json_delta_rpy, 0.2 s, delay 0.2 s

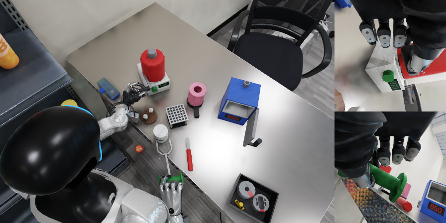R 119 -160 24, 67 33 -66, -59 -31 -75, 20, tips 14 -89 135, 12 -122 135, 15 -88 86, 26 -92 78, 38 -100 70. L 402 21 91, 63 -78 -1, 77 62 -19, 17, tips 7 88 129, 7 121 128, 11 95 81, 26 99 78, 41 102 69. Camera 1 -184 781, 43 13 -89, 28 -96 0

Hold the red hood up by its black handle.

{"right": {"grip": 0.00}, "left": {"position": {"x": -0.3, "y": -0.8, "z": -1.1}, "grip": 0.37, "index": {"index_x": -0.3, "index_y": 1.7, "index_z": 0.6}}}
